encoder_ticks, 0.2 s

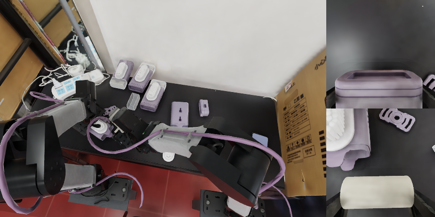R joints 64 111 60 1 2 2, 211 192 59, 31 56 -77, 88 -48 0, 62. L joints 15 83 34 -24 -19 -47, 239 350 44, 18 38 -91, 91 -42 0, 72. Camera -12 6 717, 45 6 -89, 13 -99 0
2778,3313,2736,2055,2072,2074,62,2220,2997,2434,1778,1836,1509,72

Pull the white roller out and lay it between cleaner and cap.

2763,3338,2755,1995,2071,2076,20,2225,3009,2404,1817,1838,1524,31
